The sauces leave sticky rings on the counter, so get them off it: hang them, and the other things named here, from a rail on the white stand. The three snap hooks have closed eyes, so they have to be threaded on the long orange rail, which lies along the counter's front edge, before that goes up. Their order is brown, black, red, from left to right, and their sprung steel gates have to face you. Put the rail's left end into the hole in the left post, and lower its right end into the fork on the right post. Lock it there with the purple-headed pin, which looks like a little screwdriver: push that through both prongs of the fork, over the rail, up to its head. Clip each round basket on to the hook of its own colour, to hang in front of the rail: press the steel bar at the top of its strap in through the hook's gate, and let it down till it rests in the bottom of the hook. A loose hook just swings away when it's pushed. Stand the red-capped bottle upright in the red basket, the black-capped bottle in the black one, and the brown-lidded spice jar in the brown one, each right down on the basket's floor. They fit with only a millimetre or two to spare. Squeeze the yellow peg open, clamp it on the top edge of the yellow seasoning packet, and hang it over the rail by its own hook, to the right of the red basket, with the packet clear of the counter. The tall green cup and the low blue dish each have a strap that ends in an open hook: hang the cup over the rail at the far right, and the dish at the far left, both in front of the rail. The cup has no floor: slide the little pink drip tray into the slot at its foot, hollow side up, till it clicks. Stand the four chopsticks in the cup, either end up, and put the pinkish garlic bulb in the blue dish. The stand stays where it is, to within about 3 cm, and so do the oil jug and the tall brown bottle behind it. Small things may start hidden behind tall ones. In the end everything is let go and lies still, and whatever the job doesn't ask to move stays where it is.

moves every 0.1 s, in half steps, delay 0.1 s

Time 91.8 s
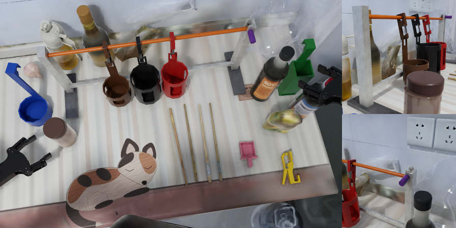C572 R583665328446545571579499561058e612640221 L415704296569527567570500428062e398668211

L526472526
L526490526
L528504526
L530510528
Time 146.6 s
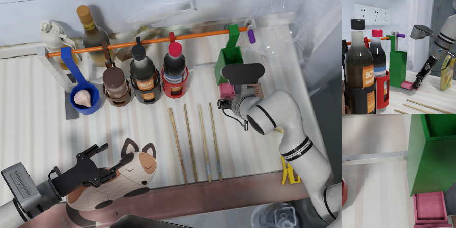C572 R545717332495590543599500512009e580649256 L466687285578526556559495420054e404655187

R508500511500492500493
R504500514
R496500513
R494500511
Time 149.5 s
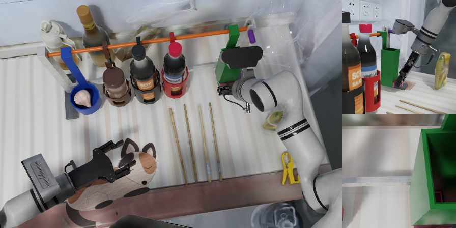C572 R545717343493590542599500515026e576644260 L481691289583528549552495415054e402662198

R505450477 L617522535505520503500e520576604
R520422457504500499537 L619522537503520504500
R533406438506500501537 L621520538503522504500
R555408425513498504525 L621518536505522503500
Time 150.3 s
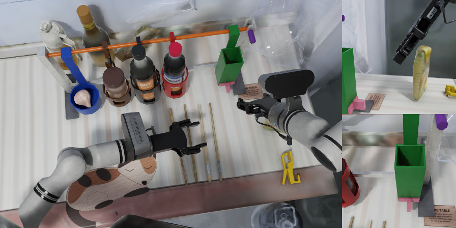C572 R559686318483579559597503524063e602644232 L528702303592533524526498403054e418680243

R584512386526492512500 L624518532503522504500
R573542380524498515500e482564248 L618514529502520502500e581468607
R565556379522504515500 L613512525502518502500e587458594
R549572381519510515500 L584510522500514502500
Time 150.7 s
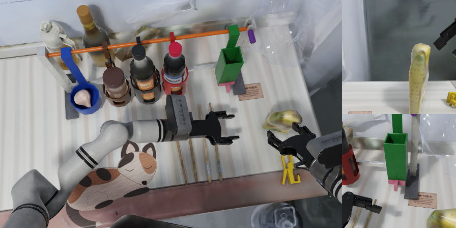C572 R575693292474563573595502532063e599654185 L552708311593535510511500401054e435676263

R544574390518516513500 L565502514500510500500
R541580395516518512500 L533500503500506500500
R541582395516520512500 L514498496
R538576401516520510500
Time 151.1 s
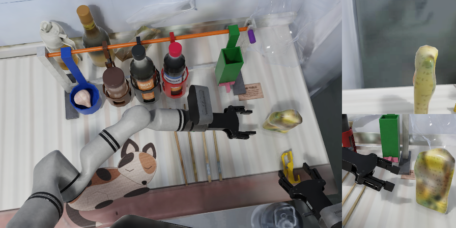C572 R583707274478553582597500526063e578659161 L558708312593535507508501400054e443672269

R534570406515520508500 Le490490514
R526550429513516504500 Le488488516
R519534449511512504500 L499500506
R507512479507504503500 L499500506
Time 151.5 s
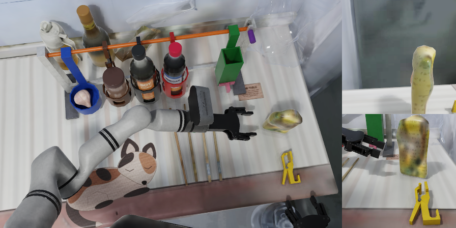C572 R590718258486545588599499516063e561662156 L559708311593535507507500400054e442671270

R501504494
R494498503
R496498503
R496498503
R496498503
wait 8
L520484501
L543468504498498498500
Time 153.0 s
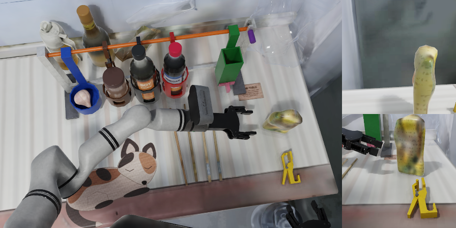C572 R590718257486545588599500516063e559663156 L560707312593536507508500400054e444670271

L557478504
L561500501
L558510497
L558510495
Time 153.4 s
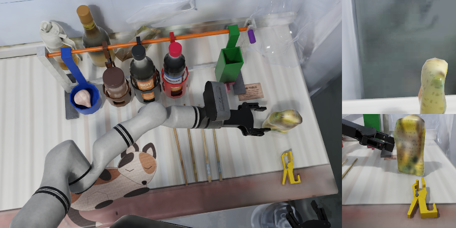C572 R590718257486545588599500516063e559663156 L571706314593535508509500400054e452667273

L534506495498500500460
L515496490498502500460
L502498498500500500460
L500500500500500500476
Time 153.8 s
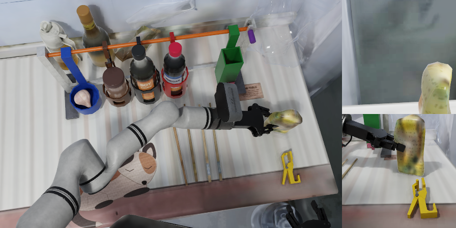C572 R590718257486545588599500516063e559663156 L575707313593535508508500400014e458665273

L500500498498500498487
L502500498498500498489
L501500496498500500489
L501500496500502500489
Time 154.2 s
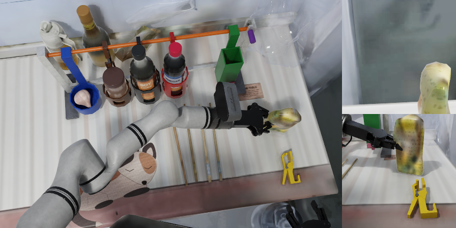C572 R590718257486545588599500516063e559663156 L575707313593535508509500400011e458665273

L499480496500500500490
L499460496
L483442482501484506490e416460559
L464438473502470514490e410476544
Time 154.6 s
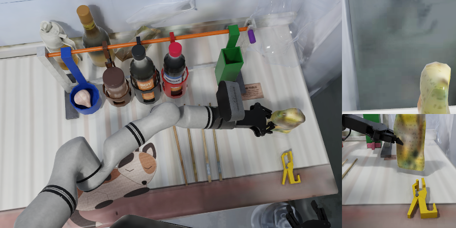C572 R590718257486545588599500516063e559663156 L575701313592538511512498401011e453664275

L460442462505470509490e428512505
L460440462506468501490e449542471
L478450489508470489490e468546462
L496468517507474481490e486540462
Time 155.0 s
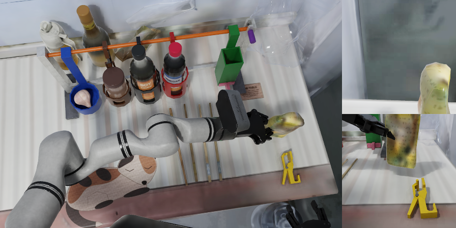C572 R590718257486545588599500516063e559663156 L570695308588539525528500404011e446666275

L504486516506488485490
L502500502501496496490
hold
L502496498
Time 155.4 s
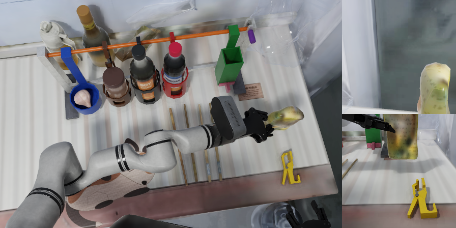C572 R590718257486545588599500516063e559663156 L571695309589535529531501405011e445669272

hold
hold
hold
hold
hold
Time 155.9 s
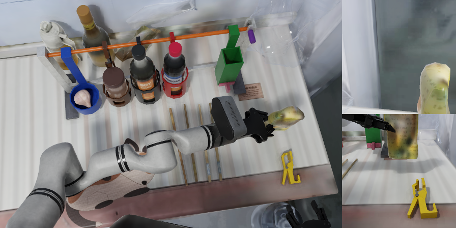C572 R590718257486545588599500516063e559663156 L571694309589535529531501405011e445670272

hold
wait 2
R495504523
R491508546502502500500
R486510569
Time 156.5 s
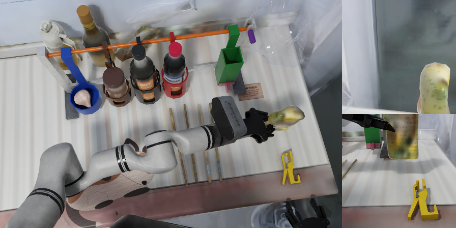C572 R588720263486544589599501515063e560666159 L571694309589535529531500405011e445669272

R487514577 Le496490513
R490514566 Le494488515
R495518547
R498514527
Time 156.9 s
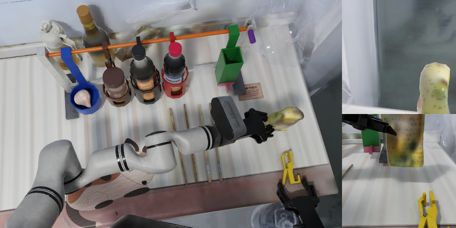C572 R586722274486544589599500515063e562670163 L570695309589535529532500405011e444668273

R500510514
R503506504500500500460
R502504500500500500460
R502502498500500500460
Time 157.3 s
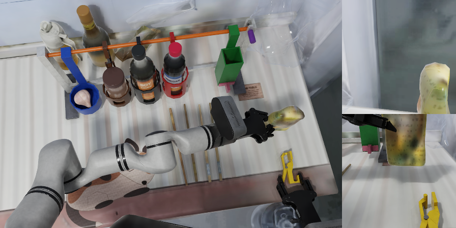C572 R586723276486543589599500515038e562671165 L571694309589535529531500405011e444668273

R502502498500500498464
R502502500500500498464
R504502499500500500464
R504502497
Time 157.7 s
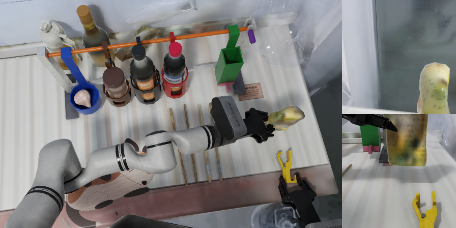C572 R586723276486543589599500516038e562671165 L571694309589535529531500405011e444668273

R504502497
R504502497
R504502497
R504476497
R504448497498500498490
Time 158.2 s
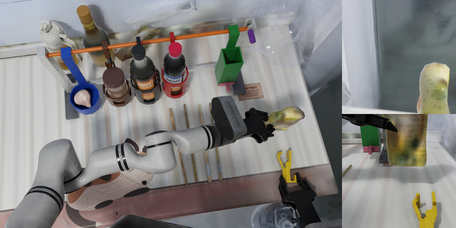C572 R585721276486543589599501515038e565669164 L571694309589535529531500405011e444668274

R506414497487486482490 Le496490511
R507398495477472469490 Le496488513
R509400495473458456490
R505418495469452452490
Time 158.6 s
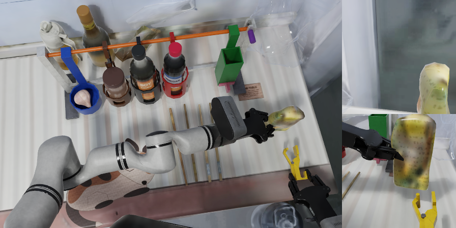C572 R586702276480556580594489531038e582656163 L571694309589535529531500405011e444667275

R504426497466452449490
R504428499468454446490
R505432503469454444490
R505434505471456444490
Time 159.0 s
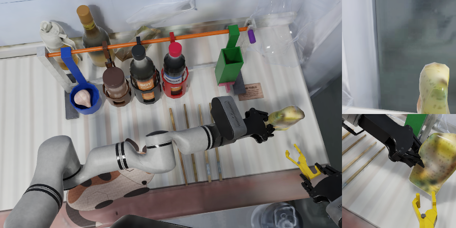C572 R587686276484582555568469566038e608628180 L571694309589535529531500405011e444666275

R502436512473458443490 Le498490510
R503438518473460443490 Le498488510
R501436530473460443490
R498432541473462443490
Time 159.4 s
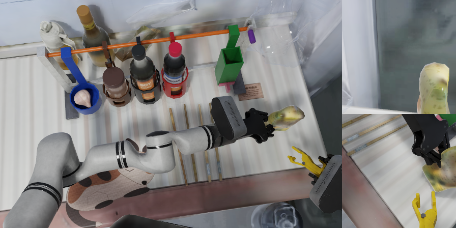C572 R587677278501593537540466585038e613607203 L571694309589535529531500405011e444665276

R490426552472464446490e451456696
R487436546480472459490e453474655
R478428556475470455490e420472668
R470414571467470454490
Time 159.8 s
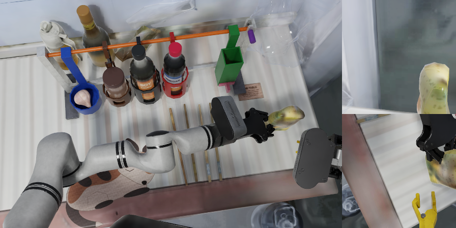C572 R587666285524595521514475596038e602598232 L571694309589535529531500405011e444665276

R462404585463472457490
R457410587464478461490 L509492493500496502490
R458420585464484463490 L520484485502492502490
R467470562476490473490e314498552 L526480474502492502490
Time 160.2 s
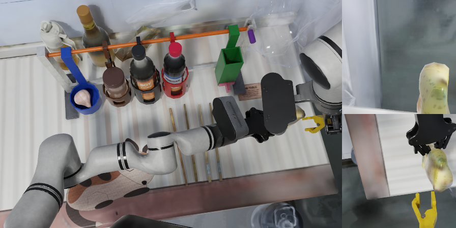C572 R581649302546589502494500600037e573594257 L573692308588535532534502406011e446666275

R476508542485496480490e361520531 L523486476503490504490e537510480
R481514523495496491490 L512492488500494502490e521500495
R493506507 L505494493
hold
